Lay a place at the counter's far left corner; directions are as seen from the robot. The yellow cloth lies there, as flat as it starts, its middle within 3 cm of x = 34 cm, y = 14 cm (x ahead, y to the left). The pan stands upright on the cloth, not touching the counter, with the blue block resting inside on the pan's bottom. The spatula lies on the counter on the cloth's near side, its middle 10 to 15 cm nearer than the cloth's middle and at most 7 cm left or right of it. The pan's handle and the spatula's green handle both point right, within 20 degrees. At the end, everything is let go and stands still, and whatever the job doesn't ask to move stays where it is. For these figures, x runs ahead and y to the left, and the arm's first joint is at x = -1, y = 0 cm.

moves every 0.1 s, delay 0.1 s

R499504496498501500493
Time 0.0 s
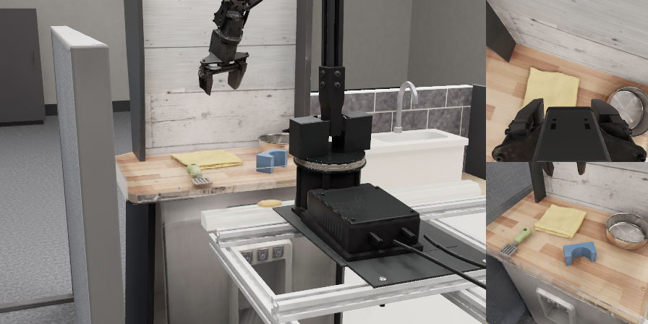C514 R488534517482590539419509442052

R498507493496504501493
R495516483491507500500
R492524473488508498500
R489531464485509496500
R487535460482510495500
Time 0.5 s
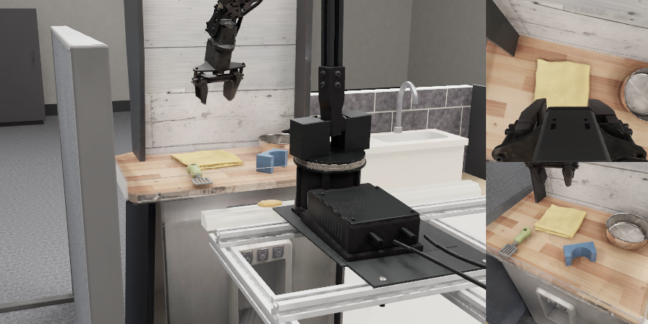C514 R485539510485594532413502452045

R488535459482510494500
R489534462484510494500
R491528468487508495500
R493523474489507496500
R496516482492505497500
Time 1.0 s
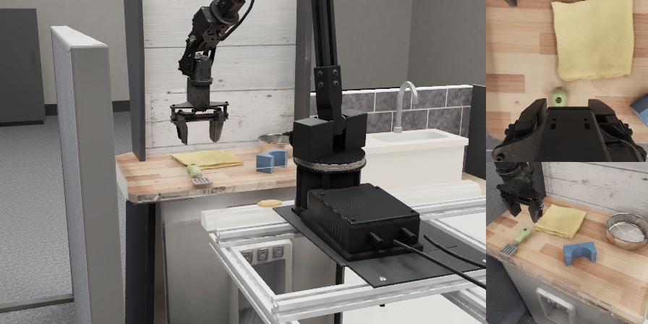C514 R479554494496599510406500466045

R498511487494503498500
R499505493496503499500
R500502496497502500500
R501501498
hold
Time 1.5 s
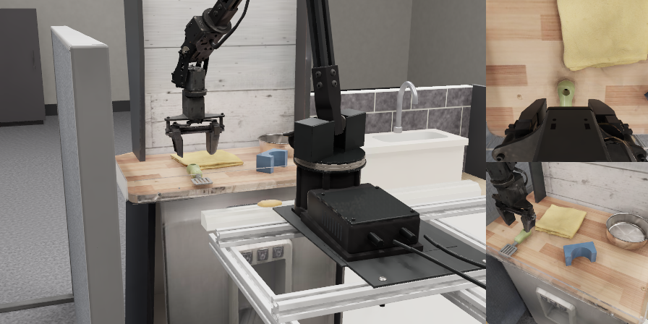C514 R478558490499600505405501469045

R500501498
R500501498
hold
hold
hold
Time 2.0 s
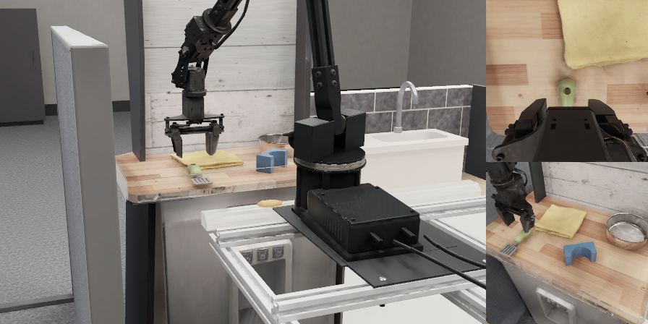C514 R478558489499600503405500470045

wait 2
R501506501
R501510502
R501516502
R499520503501501500500
R499517503
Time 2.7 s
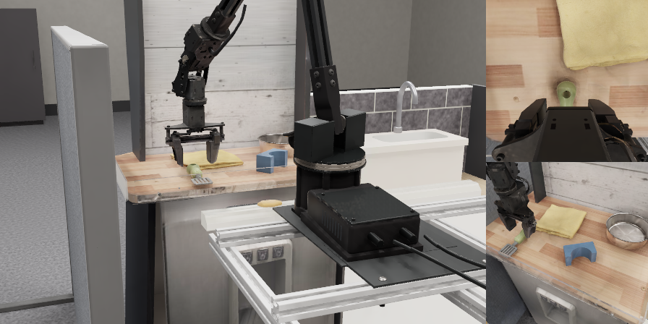C514 R478562489500600502405500470045

R499512502
R500506502501500501460
R500502502501500501460
R499500502501500501470
R499500502501500501480
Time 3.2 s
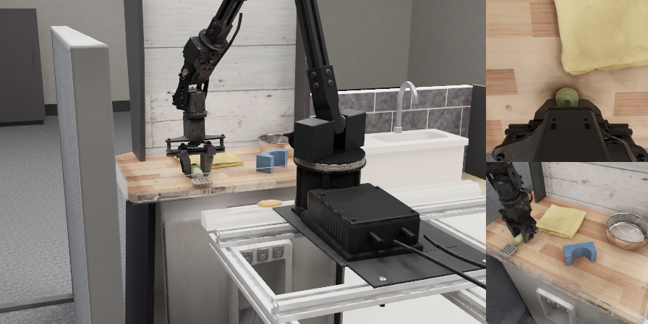C514 R478567489500600501404501471022

R499500502502500501480
R498500502502500501480
R499500502
hold
hold
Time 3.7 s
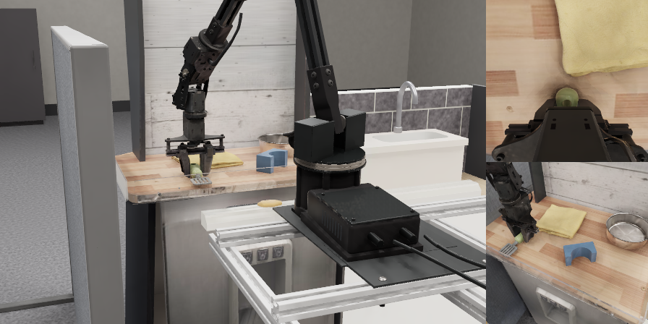C514 R478567490499600502404500471022

hold
R500493501
R500486500
R501477498499506500490
R501469498500511500490
R503474495500526500490
R504483493500539500490
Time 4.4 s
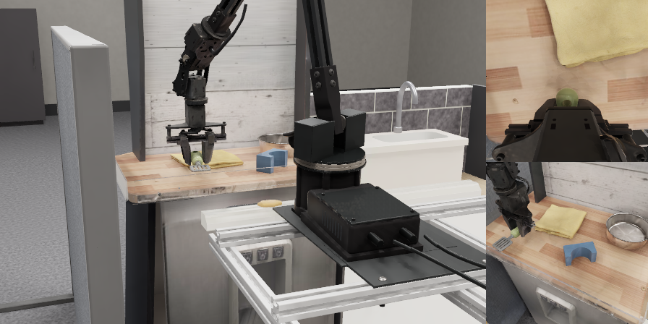C514 R479560489500600501401500485022

R505491492500542500490
R507496490499543500490
R506499489500542499490
R505500490500542499490
R505506490500540500490
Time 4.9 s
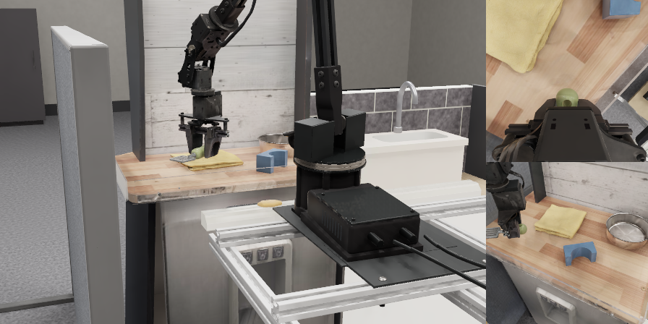C514 R482557484500600499424500565022

R505511491501539500490
R504518493500525499490
R501523496500510499490
R500519498500503499490
R502515497
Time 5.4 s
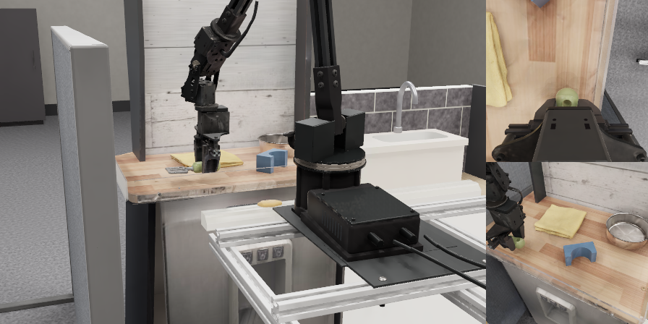C514 R483564482497600502464498593022

R500507499
R500502499
hold
hold
R499500499500499500514
R499500499501499500511
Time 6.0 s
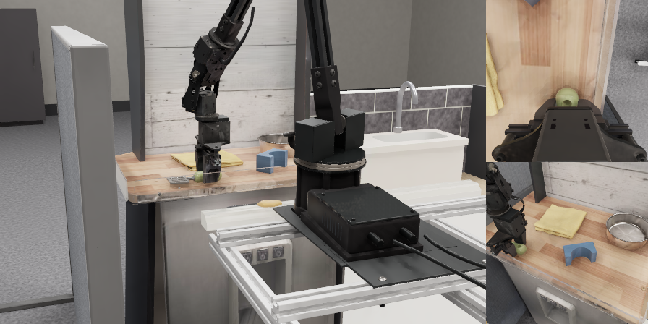C514 R483567482498600501464499593022

R499500499500499500509
hold
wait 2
R500492500
R500485500
R500478504
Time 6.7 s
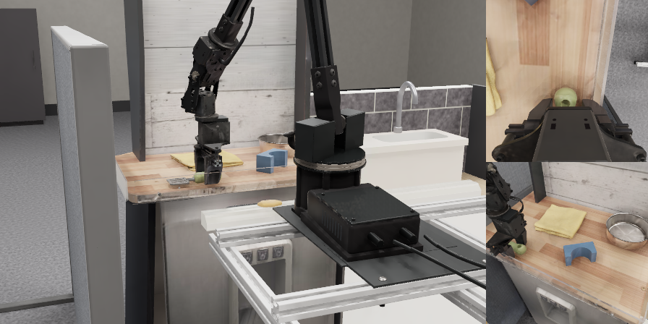C514 R483566481499600500463499593032

R500473507
R497481526
R494490544
R496500555501503500520
R498508558499504499520
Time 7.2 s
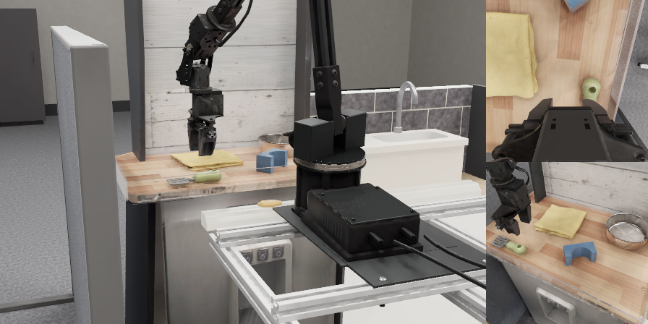C514 R480557492498600502460497591036

R499510552499502500511
R501509544
R502506530
R502504520
R504502509
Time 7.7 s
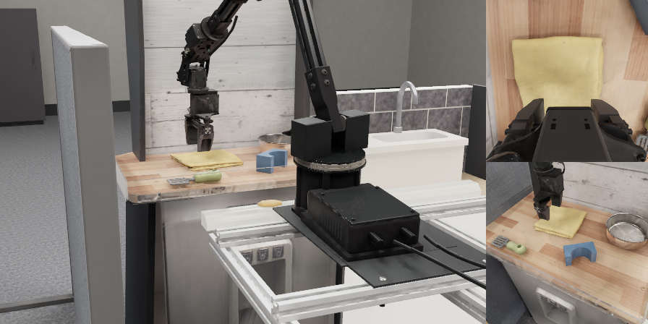C514 R477560512498600502461497592051

R504501505
R504500503
R504500503
R505500502
R504500503
R503500502
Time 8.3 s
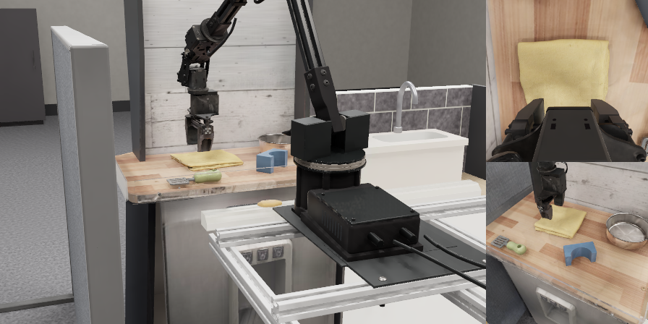C514 R478560513498600502461498592051

R502500501
hold
hold
R499507499
R498516498
R497518497
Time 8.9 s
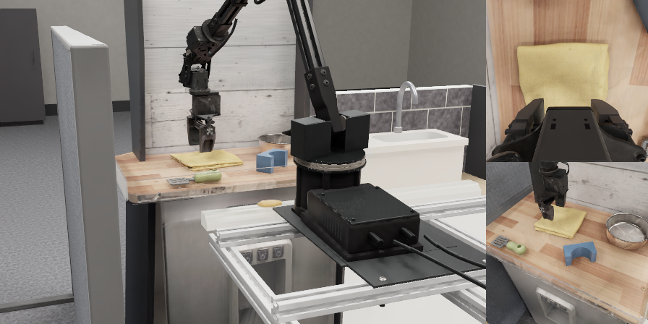C514 R478561514499600501462498592051

R496518497
R491511493
R487505489
R480504485
R471504479
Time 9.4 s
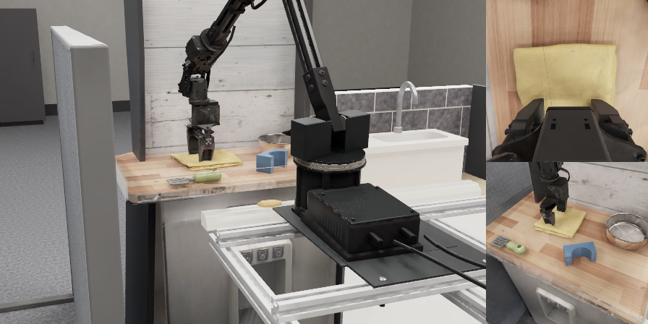C514 R477565514499600502464497593051

R466504476
R465504477
R472503482
R480503486
R489502490
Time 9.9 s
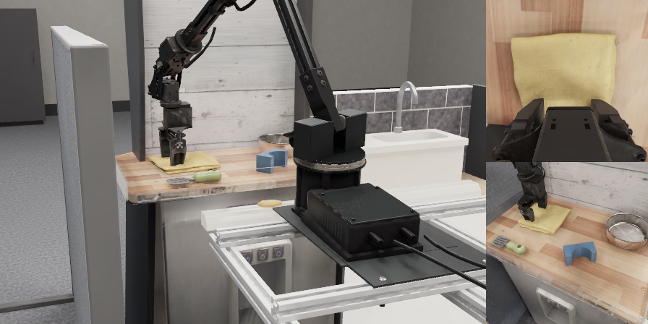C514 R465565507498600504463496593051

R493500492
R495496493
R496493494
R496495496
R495497496
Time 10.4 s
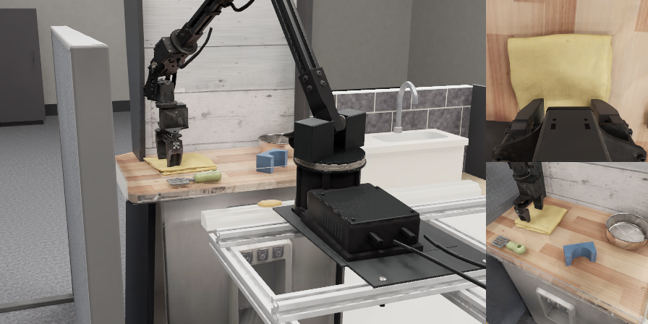C514 R465565505500600501462499593051

R496499496
R496499496
R495499496
R496500496
R496499498
R498499499
hold
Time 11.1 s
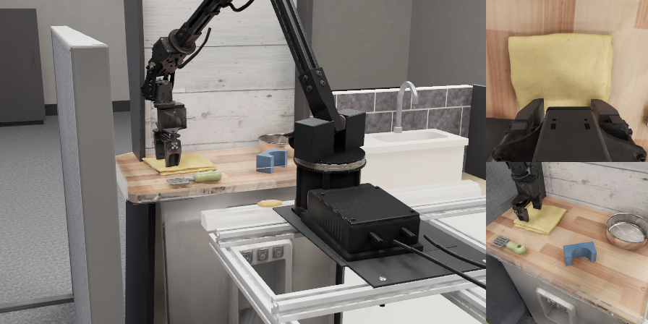C514 R464565505500600501461499592051

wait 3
R501493501
R502488501500498499500
R516484509501485498500
R528482518501472498500
R541488525501464497483
R554493533501461496483
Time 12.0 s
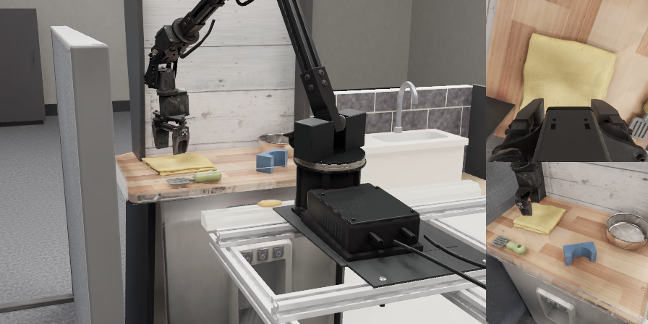C514 R468559507502600501433500575048

R559497533500460495491
R558499532499459495500
R558499532498460494500
R557499530498461494500
R548499525498469495500
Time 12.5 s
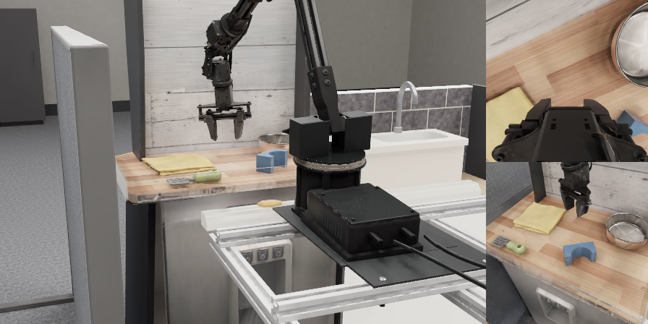C514 R493557521508600505400508501035

R541499521498476495500
R529501514498483496500
R522502509499491498500
R513501505500496498500
R508500503
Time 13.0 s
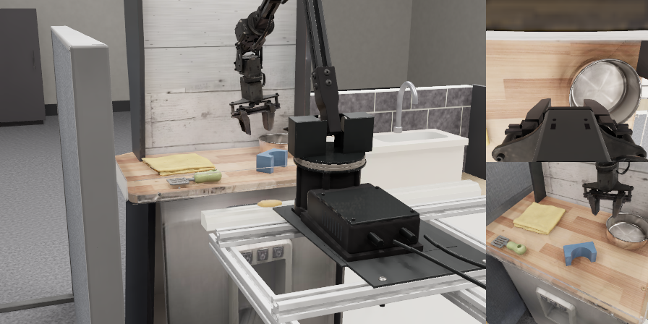C514 R506556529512599507407513466035

R506500502
R505500501
R506501502
R505501501
R505501500
R503500501
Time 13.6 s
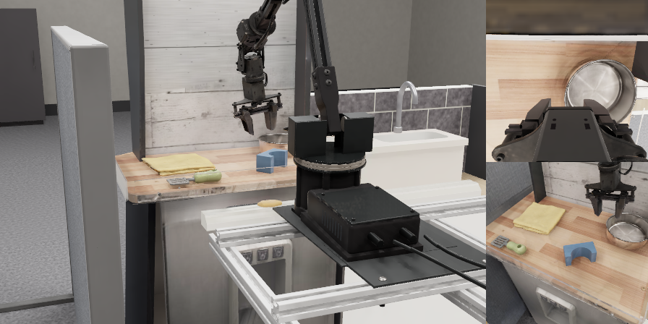C514 R507556529513599507407514466035

R502500501
hold
hold
R500506500
R500511501
R500518500
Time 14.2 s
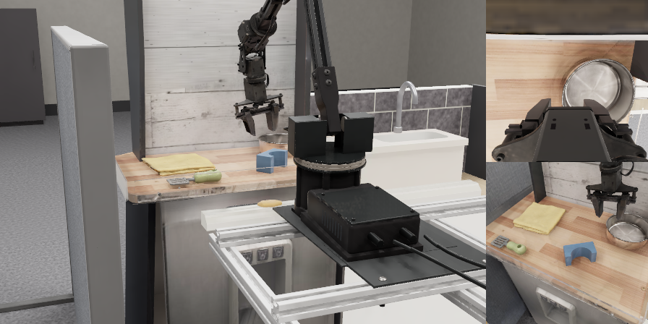C514 R508557529513599506407515466035

R500523501
R500519500
R501516498
R500508499500500501466
R500503500500500501466
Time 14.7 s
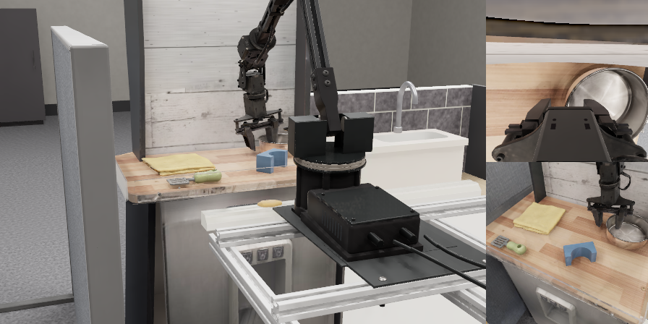C514 R508564531513599507408515464028

R500502500500500500480
hold
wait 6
R499493500
R500486499
R492478495
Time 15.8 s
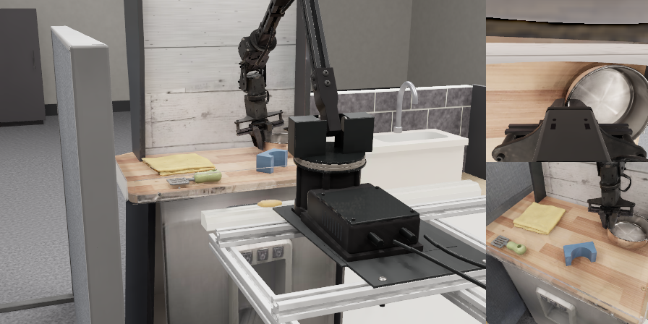C514 R508565531513599507408515465005

R485474491
R467477484501498500497
R452484476
R441492469500495501497
R440497467499495501497
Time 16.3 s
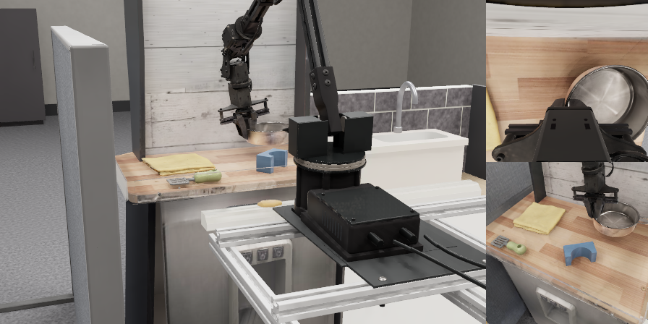C514 R498558525514599507408516465005

R442497467499496500497
R443498466499496500497
R444499467499495500497
R447501470499495500497
R455506475500496500497
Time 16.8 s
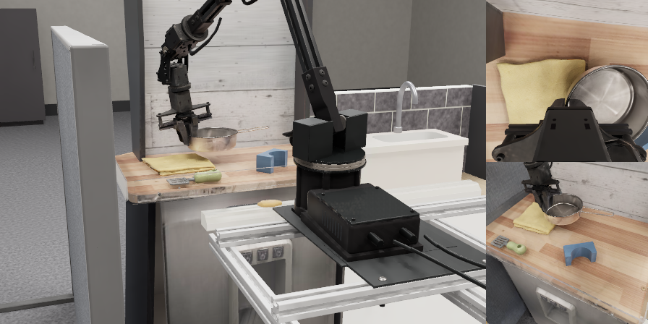C514 R471558510513599508409515461005

R464513478499497500497
R479513486
R490511493
R495504497
R496500499
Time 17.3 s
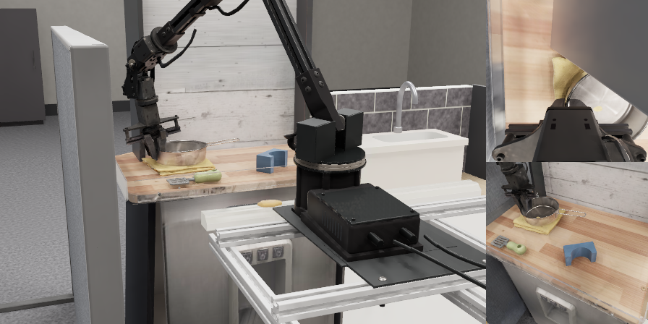C514 R460563504513599508410515458005

R497500499
R497500498
R497500498
R497500498
R498500498
R498500499
R498500499
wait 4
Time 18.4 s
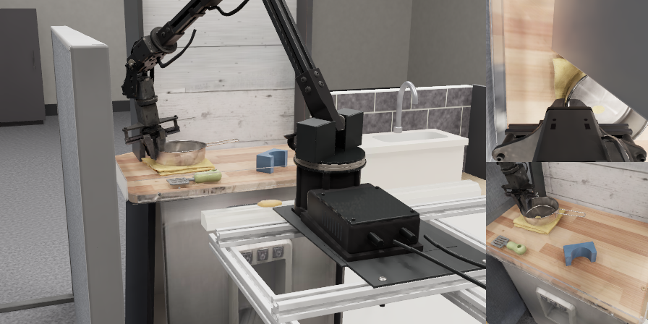C514 R460563504513599508410515459005

hold
hold
hold
hold
hold
R500500500500500500519
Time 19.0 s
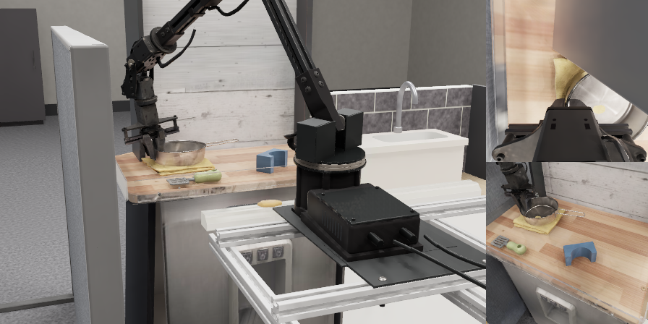C514 R460563504513599508410515459005

R500500499500500499519
R500500500500500500513
hold
R501499501
hold
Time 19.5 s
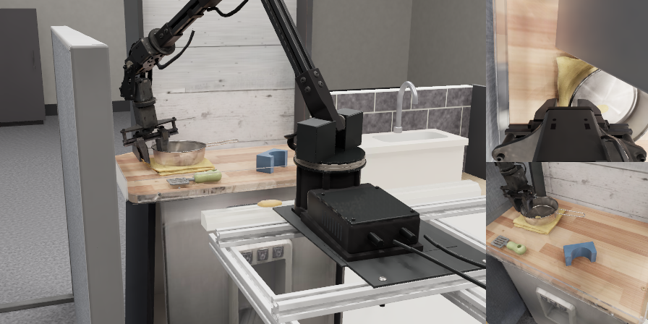C514 R459563503513599507410515459022

hold
R501491501
R501485501
R502477501
R503469501500502500500
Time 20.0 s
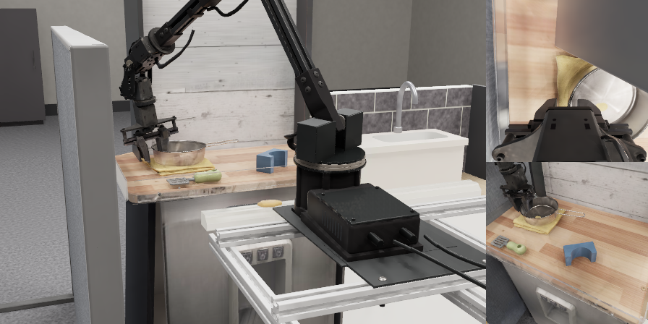C514 R459562503514599507410515459022

R517474501501510502500
R532483501501517504500
R550493502501524504528
R561500504501531505528
R564503503501532505516
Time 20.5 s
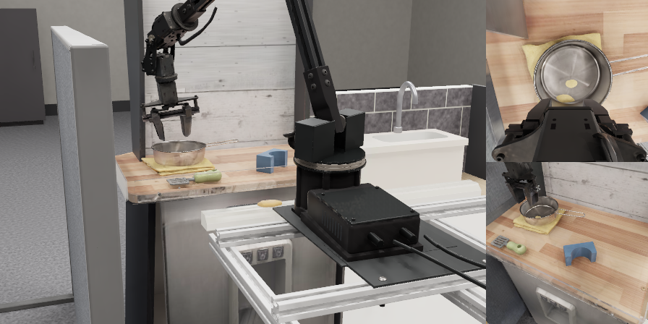C514 R471553502510599506402511481041

R564504503500532505500
R563505503499532504500
R562505502499532504500
R553505501499527503500
R545504501499523502500
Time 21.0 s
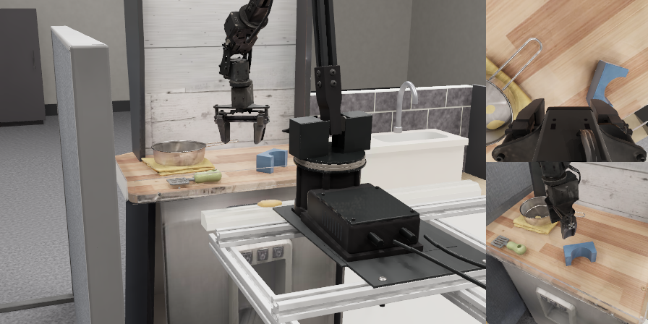C514 R500556503504600501406503533050

R531503501499515502500
R521502500500511502500
R510500500500505501500
R505500499
R503501498
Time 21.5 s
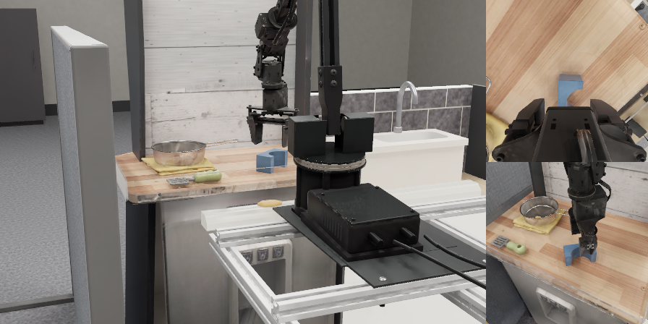C514 R511557504501600500414501551050

R503500499
R503500498
R503500498
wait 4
R499506500
R497511501500501500500
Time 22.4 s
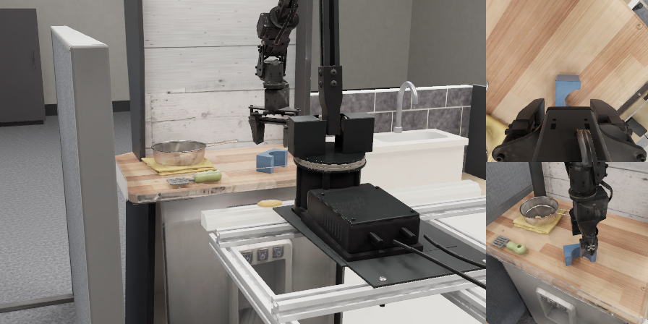C514 R512557503501600500414501552050

R495517501
R493521501
R494520499
R495515499499500499500
R496508499500500499460
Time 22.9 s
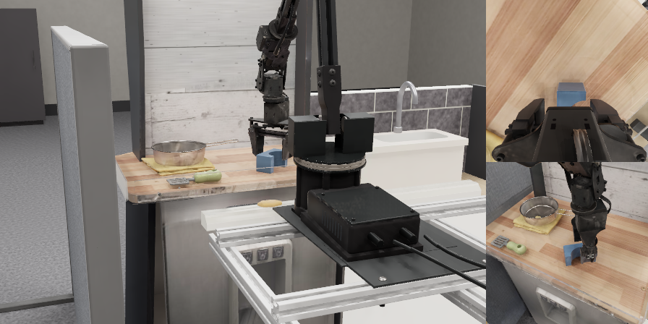C514 R511563505500600502416499555050

R496504499500498499460
R497502500500498500465
R497502500500499500483
R498502500500499499484
R498501500501498499484
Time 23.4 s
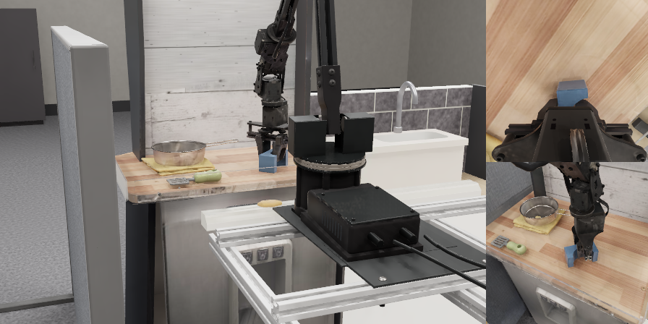C514 R510564504500600502417499555017

R497501500500499500485
R498501500
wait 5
R500493499
R500486499
R499473501
R498464500
R481466505
R465473507
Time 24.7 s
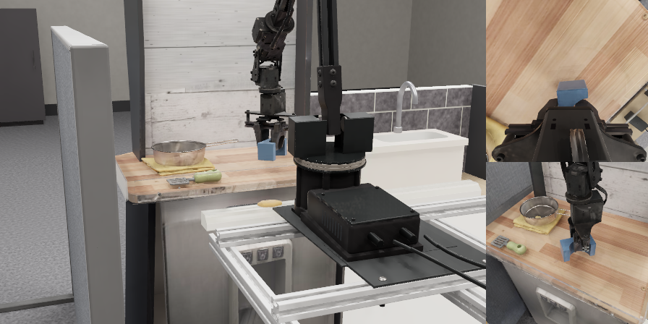C514 R509557503502600498416502555017

R450486506
R442493507
R441497505
R442500504
R451500504
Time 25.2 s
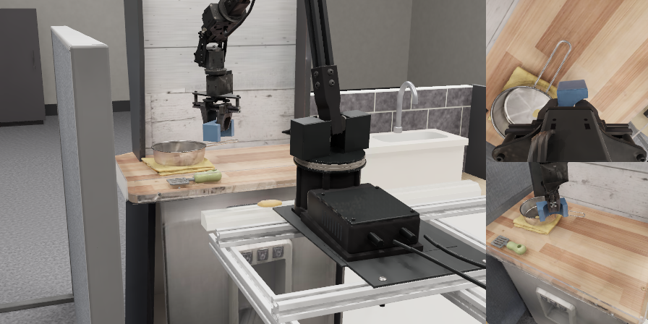C514 R483551508500600503417499555017

R460501504
R476501502
R487502502
R496499501
R500497501
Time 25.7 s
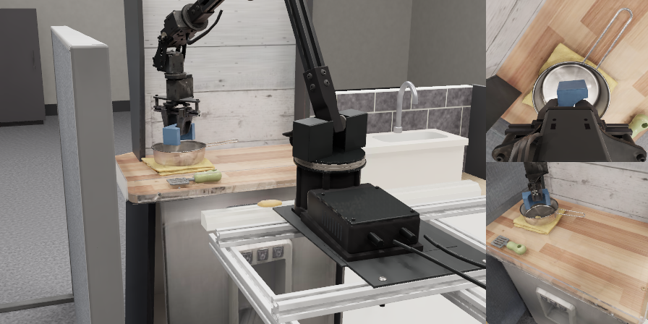C514 R468553509500600502416499554017

R502497501
R502496501
R502496501
R502496501
R501497501
R501498501
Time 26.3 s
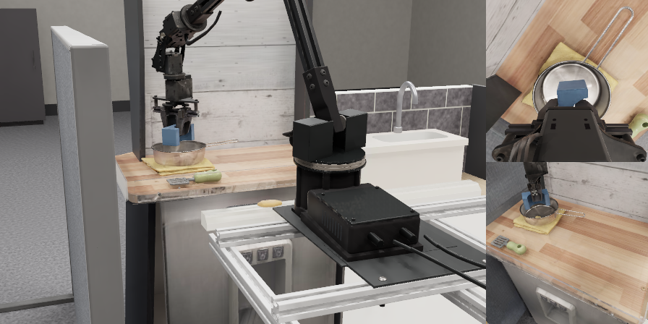C514 R468553509501600502416500554017

hold
R501499501
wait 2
R500505502
R500511504
R500516506
R501522507
R500518507
R501514506
